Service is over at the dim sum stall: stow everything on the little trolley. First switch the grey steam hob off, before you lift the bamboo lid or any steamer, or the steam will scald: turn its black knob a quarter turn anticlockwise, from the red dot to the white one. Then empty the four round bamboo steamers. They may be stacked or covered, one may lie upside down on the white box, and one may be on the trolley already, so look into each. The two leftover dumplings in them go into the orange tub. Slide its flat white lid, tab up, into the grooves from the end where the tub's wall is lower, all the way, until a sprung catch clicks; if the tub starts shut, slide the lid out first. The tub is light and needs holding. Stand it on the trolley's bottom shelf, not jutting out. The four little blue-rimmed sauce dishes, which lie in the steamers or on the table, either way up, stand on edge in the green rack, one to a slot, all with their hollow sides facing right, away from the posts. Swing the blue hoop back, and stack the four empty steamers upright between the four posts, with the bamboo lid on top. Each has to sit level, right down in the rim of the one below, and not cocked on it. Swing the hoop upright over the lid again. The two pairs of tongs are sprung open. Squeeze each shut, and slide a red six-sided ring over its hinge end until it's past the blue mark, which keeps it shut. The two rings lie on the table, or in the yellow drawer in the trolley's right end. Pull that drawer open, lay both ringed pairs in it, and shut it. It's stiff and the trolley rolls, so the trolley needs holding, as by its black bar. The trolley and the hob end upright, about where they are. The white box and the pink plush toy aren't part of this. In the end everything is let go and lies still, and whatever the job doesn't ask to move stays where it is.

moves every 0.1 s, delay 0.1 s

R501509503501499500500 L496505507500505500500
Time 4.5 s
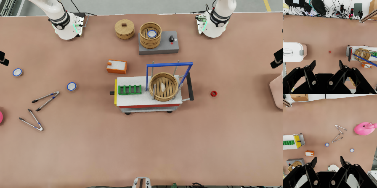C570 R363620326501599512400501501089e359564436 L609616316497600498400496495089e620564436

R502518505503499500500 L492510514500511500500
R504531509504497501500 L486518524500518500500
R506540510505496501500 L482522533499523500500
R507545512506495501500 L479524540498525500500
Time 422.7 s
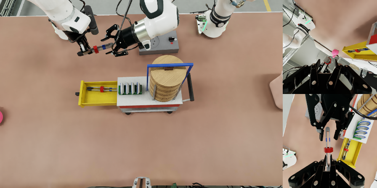C570 R429655363509600502533499406016e367562465 L448654369410542493530550419060e589574428

R477521469500506499490 L557485514480512493500
R489527464501507499490 L557488514477514492500
R498531460502507498490 L556491514476515492485
R503534457503508498490 L556492513476516493485
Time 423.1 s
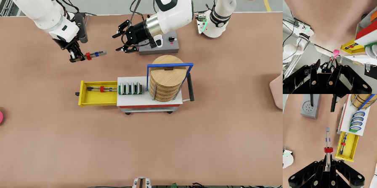C570 R421658355511599500528497404016e367562462 L462650370411546494523533409059e598567437

R505533454503509498490 L556493511476516493485
R506531452503509498490 L556494510476516493500
R506530451503509498490 L556495508477517494500
R504530450503509499490 L556495507477517494500
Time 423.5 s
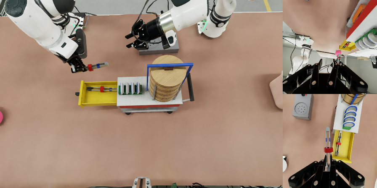C570 R423665344516599500520497402016e367562450 L476649372414551497510511401045e605564445

R504530450503509499490 L556497505478518495500
R504531450503509499490 L555497503479518495500
R504531451502509499490 L554499502480518495500
R504531451502510499490 L553499501481518495500
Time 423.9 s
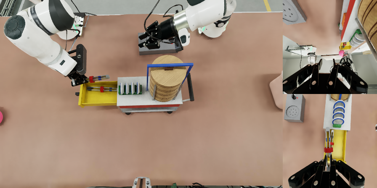C570 R424672332521598500512498401016e366565436 L491650371416555502493492401045e612562452

R504529457502509500490 L552500499481519496500
R503526463502507501490 L551500497480519496500
R503520474502505501490 L551500495480519496500
R502515484502503502490 L550500493479518495500
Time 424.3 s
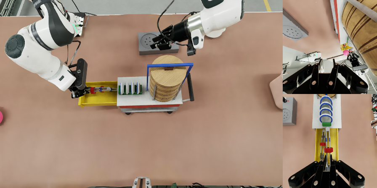C570 R425677321524597500504499400016e366569425 L506652370420559507474477406045e616561456

R501511490501502503490 L548499491479518495500
R500509494501501503490 L547499490478518495500
R499508495501501503490 L546499488477518496500
R499509496501501504490 L546499487477518496500
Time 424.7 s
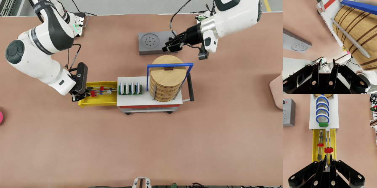C570 R425678319524597500503499400016e366570422 L520653365424565509458462418045e618561458

R500509497501501503490 L545501485477518495500
R502507498 L544503483477519495500
R502505499 L541505480477519494500
L539507477477519494500
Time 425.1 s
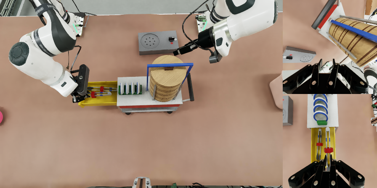C570 R425681318522598500502500400016e366571421 L534656360429570508443449436045e619561458

L535509474478519494500
R499498501 L532512471478520494500
R499497502 L529516467479520494500
R499498502 L525519463480519494500
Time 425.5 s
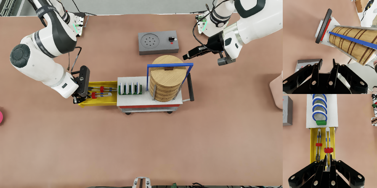C570 R425681317522598500502500400016e366572420 L545659354434575505430441459045e620561456

R499498502 L517515467485514495500
R498499502 L513514469486512495500
R498499502 L511511472487511495500
R498499501 L511509474488511496500
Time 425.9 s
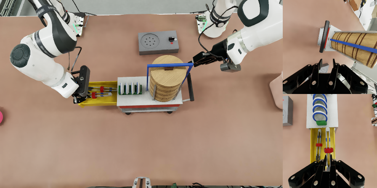C570 R425681317522598500502500400016e366572420 L552665348438578503423440476045e619561451

R498499501 L510507476489510496500
R498499501 L509505479491508497500
R498499501 L507504480491507497500
R498499502 L506503481492506497500
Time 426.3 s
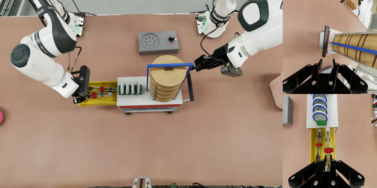C570 R425681317522598500502500400016e366572420 L554667344440580502421441486045e618562448

R498499502 L506503482492506497500
R499499502 L506503482492506497500
R499499502 L507503482492506498500
R499499502 L506502483493505498500
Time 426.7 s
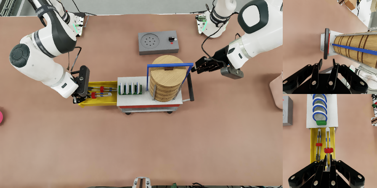C570 R425681317522598500502500400016e366572420 L556669342441581501419442491045e618562446

L504501485494504498500
L502500487495504498500
R499501502 L501499488496503498500
R500502501 L501498488496503498500
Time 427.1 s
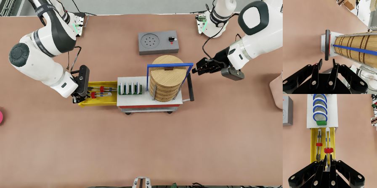C570 R425680317522598500502500400016e366571420 L557670341442581500419442494045e618562445

R500501501 L501498488496503499500
L500499490496502499500
L500500493
L500501497
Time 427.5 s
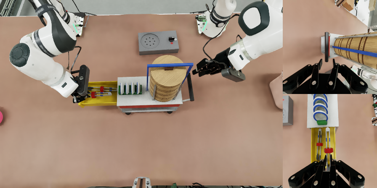C570 R425681318521598501502500400016e366571420 L557669338442582499418442497045e618562445

hold
hold
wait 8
R501505500500500506490 L498505500
R503510500499500511490 L496510499
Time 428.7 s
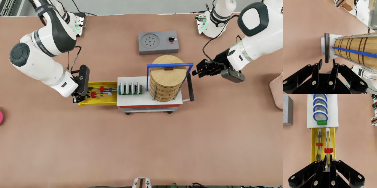C570 R425681318521598500502500400016e366571420 L557670338443582499418443498045e617562444

R506516501499500518490 L492517499
R510521501500499521490 L489523499
R514521498501500520490 L486526499
R516520493502500517490 L483526499
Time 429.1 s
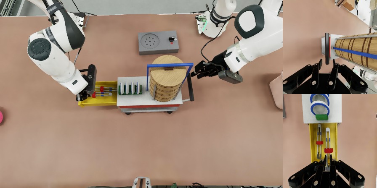C570 R425683320503600497503497400016e369572420 L556673337444583498417444498045e617563442

R517516489502500512490 L483523499
R518513487502501508490 L483519500
R516511487502501502490 L487512500
R515511488502501499490 L490506499
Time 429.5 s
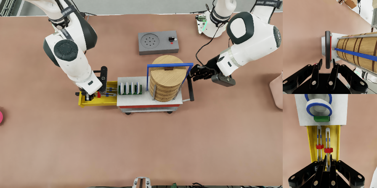C570 R430687321492600497503498400016e373575416 L553680337445583499417445498045e615564438

R510513489502500494490 L493502499
R508516491502500490490 L494500499500500503500
R506518492502500487490 L494500499500500503500
R504520496503499486490 L494500499500500503500
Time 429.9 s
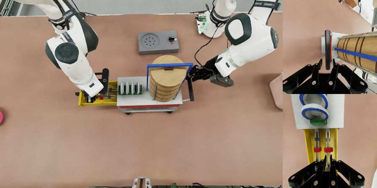C570 R432689319496600497502497400016e373576414 L552681337445583499417445498045e614564437

R503517499503499488490 L495500499
R504515501503499489490 L497501499
R506514502503499489490 L499501499
R507511502503498490490
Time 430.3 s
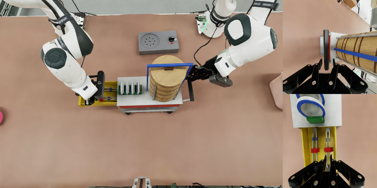C570 R431692317506600497501497400016e370576414 L551681338443582499418443498045e614564437

R506512502503498489490
R505512502502498488490
R505510501502498491490
R504508501502499494490
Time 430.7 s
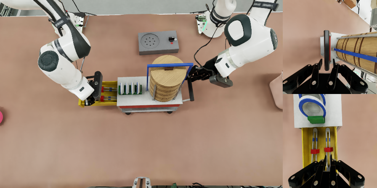C570 R431695318515599498501498400016e369576413 L551681337443582499418443498045e614564436

R506505501502499496490
R508504501502498496490
R508504501502498496490
R507504501502499496490
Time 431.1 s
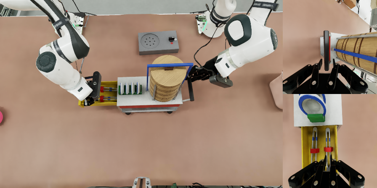C570 R431695318516599498501498400016e368576413 L551681337443582499418443498045e614564436

R505504500501499497490
R503504499
R502504498
R501503498
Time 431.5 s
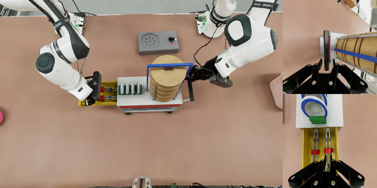C570 R432696318519598499502499400016e368576413 L551681337443582499418443498045e614564436

R501501499
R501501499
hold
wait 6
R500501499501500500516 L500500500500500500460
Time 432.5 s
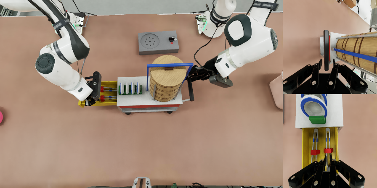C570 R432696318519598499502499400016e368577412 L551681337443582499418443498045e614564436

R500501499501500500516 L500500500500500500460
R500501499501500500516 L500500500500500500460
R500500499501500500509 L500500500500500500473
R500498499 L499499500500500500480
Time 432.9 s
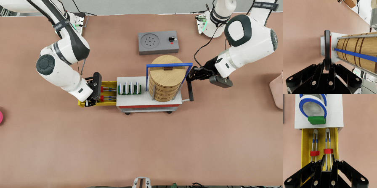C570 R432697318520598500502499400032e368577412 L551681337443582499418443498020e614564436

R499495500 L499499500500500500480
R499495501 L499499500500500500480
R499495501
R499496501
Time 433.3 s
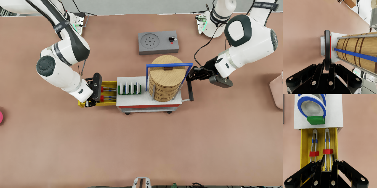C570 R432697318520598500502500400032e368577411 L551681337443582499418443498020e614564436

R499496501
R498497501
R498497501
R498497501
R498488501
R498480501
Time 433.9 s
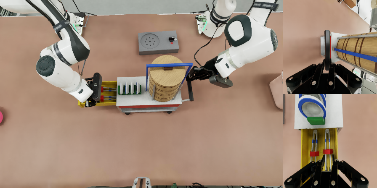C570 R432697318520598500502500400032e368577412 L551681337443582499418443498020e614564436

R498467501
R498457501
R498462501
R488467504500500495500
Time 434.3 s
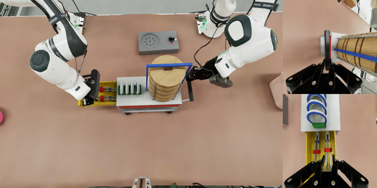C570 R432687317520598500502499400032e367575415 L551681337443582499418443498020e614564436

R479474507501500491500
R466487510501500489500
R455497513501500490500
R451506517501500492500
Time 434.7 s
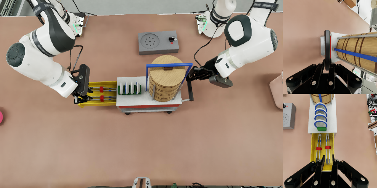C570 R428677316530595500503499400032e365571420 L551681337443582499418443498020e614564436

R452509519501500493500
R455510519501501493500
R458510519501501494500
R468509517501501496500
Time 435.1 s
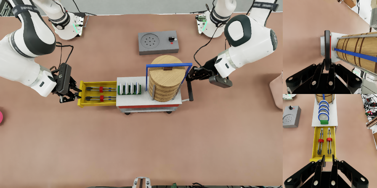C570 R414678318539592500503499400032e361569425 L550681337443582499418443498020e614564436

R474512516501501496524
R480514515501501496524
R482515514501501496523
R483515513501501497510
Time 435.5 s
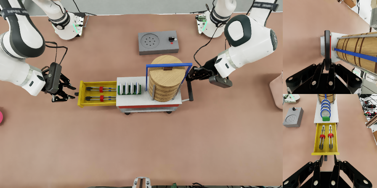C570 R407680320545589501503499400051e359568426 L550681337443582499418443498020e614564436

R485513511
R488512510501501498500
R490512510
R491513509501501498500
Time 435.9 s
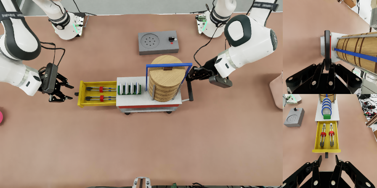C570 R404683321548588501503499400056e358568426 L550681337443582499418443498020e614564436

R490515509
R491515508501501498500
R493513507
R494511506
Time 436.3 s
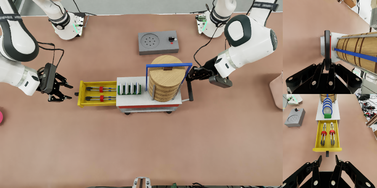C570 R402684322550587501503499400056e357568426 L550681337443582499418443498020e614564436

R496510505
R497510505
R497510505
R497510505
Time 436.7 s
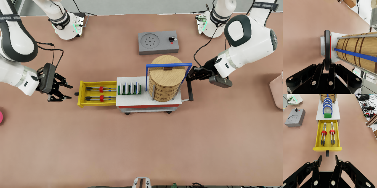C570 R401684323550586501503499400056e357568426 L550681337443582499418443498020e614564436

R497509504
R498506502
R500504500
R501502499
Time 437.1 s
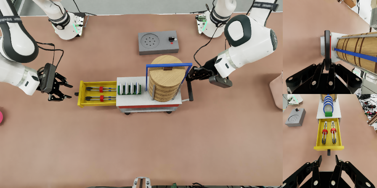C570 R400686324550586502503500400056e357568426 L550681337443582499418443498020e614564436

R502501498
R502500498
hold
hold
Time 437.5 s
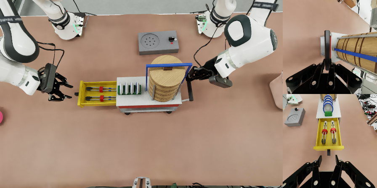C570 R401687324550586501503500400056e357568426 L550681337443582499418443498020e614564436

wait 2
R503507499
R507514500
R511522500
R514527502
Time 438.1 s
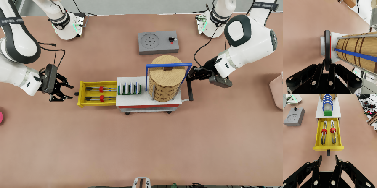C570 R402689324550587501502500400056e357568425 L550681337443582499418443498020e614564436

R516522502
R518515502
R521507502
R523500502
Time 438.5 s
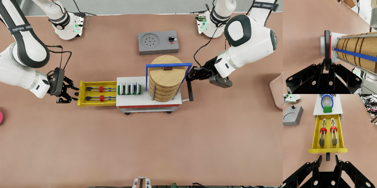C570 R406696324550587501502500400056e357570421 L550681337443582499418443498020e614564436

R529497501
R535496501
R543497502
R549497502
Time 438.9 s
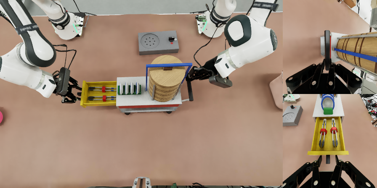C570 R412696324550587501503499400056e359571420 L550681337443582499418443498020e614564436

R551497502
R552497501
R551497500
R550497499
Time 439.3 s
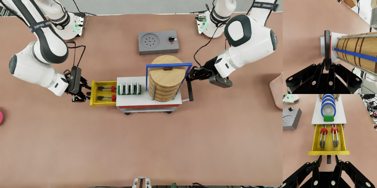C570 R425696325550587500503498400056e362572419 L551681337443582499418443498020e614564436

R549497499
R549497499
R546497499
R542497498
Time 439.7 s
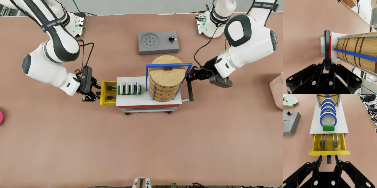C570 R438696326551586500502499400056e365573417 L551681337443582499418443498020e614564436

R536498498
R525498497
R521498497
R518498497
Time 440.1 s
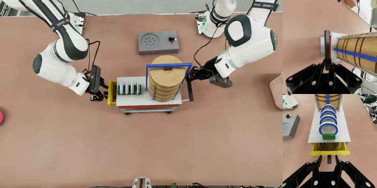C570 R446696326551586500502499400056e367575415 L551681337443582499418443498020e614564436

R518498497
R516498497
R516498497
R516498497
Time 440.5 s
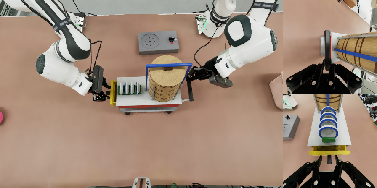C570 R449696326551586501502499400056e368576414 L551681337443582499418443498020e614564436

R515498497
R516498497
R516498497
R514498497
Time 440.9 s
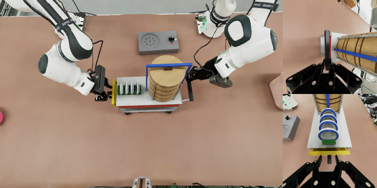C570 R451696326551586501502499400056e369576413 L551681337443582499418443498020e614564436

R512498497
R509498497
R508498497
R507498497
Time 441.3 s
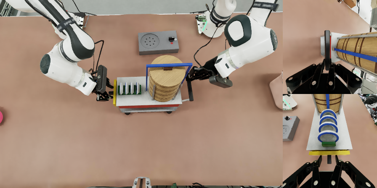C570 R453696326551586501502500400056e369577413 L551681337443582499418443498020e614564436

R505498497
R503498498
R502498499
R501498500
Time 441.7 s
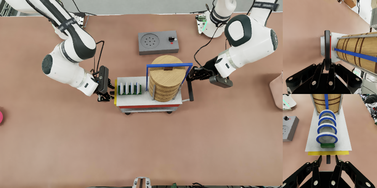C570 R454696325550587501502500400056e370577412 L551681337443582499418443498020e614564436

R501498501
R501498501
R501498501
R501498501
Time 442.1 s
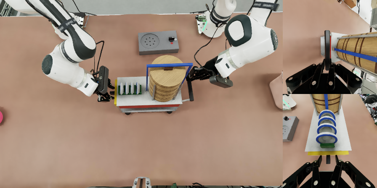C570 R454696325550587501502500400056e369577412 L551681337443582499418443498020e614564436

R501498501
R501498501
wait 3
L498499500500500500525
L498499500500500500525
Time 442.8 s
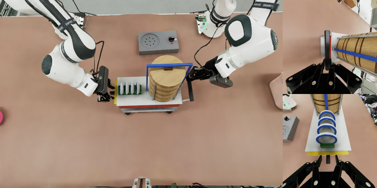C570 R454696325550586501502500400056e369577412 L551681337443582499418443498020e614564436

L499499500500500500525
L500502501500500500516
R497502501 L502507502
R496503500 L502508502
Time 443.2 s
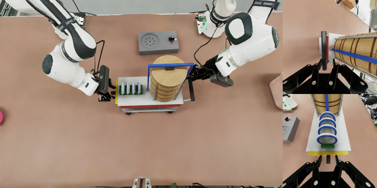C570 R455695325551586501503500400056e369577412 L550679337443582498418442498045e614564437

R496503500 L502508502
R496503500 L502508502
R496503501 L502508502
R496503500 L502508502
R496503501 L502508502
R496503500 L502508502
R489496500 L507501502
